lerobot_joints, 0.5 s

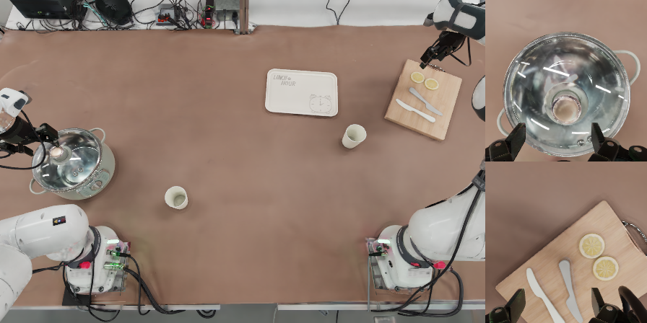R joints -7 29 -9 -93 3 120 -41, 653 -700 181, -4 -3 -100, 45 -89 1, 74. L joints 16 -43 6 -163 4 121 -3, 279 638 237, -1 -1 -100, 38 -92 0, 73. Camera -83 8 1068, 36 1 -93, 0 -100 -1
{"right_j1.pos": -7.4, "right_j2.pos": 28.5, "right_j3.pos": -8.8, "right_j4.pos": -93.0, "right_j5.pos": 2.9, "right_j6.pos": 119.8, "right_j7.pos": -41.1, "right_grip.pos": 88, "left_j1.pos": 15.8, "left_j2.pos": -43.2, "left_j3.pos": 5.5, "left_j4.pos": -163.3, "left_j5.pos": 3.6, "left_j6.pos": 120.7, "left_j7.pos": -3.4, "left_grip.pos": 87}

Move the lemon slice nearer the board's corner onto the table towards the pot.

{"right_j1.pos": -10.8, "right_j2.pos": 37.1, "right_j3.pos": -6.8, "right_j4.pos": -86.9, "right_j5.pos": 5.6, "right_j6.pos": 123.9, "right_j7.pos": -47.6, "right_grip.pos": 88, "left_j1.pos": 16.1, "left_j2.pos": -45.0, "left_j3.pos": 5.5, "left_j4.pos": -164.4, "left_j5.pos": 4.0, "left_j6.pos": 121.0, "left_j7.pos": -3.3, "left_grip.pos": 87}
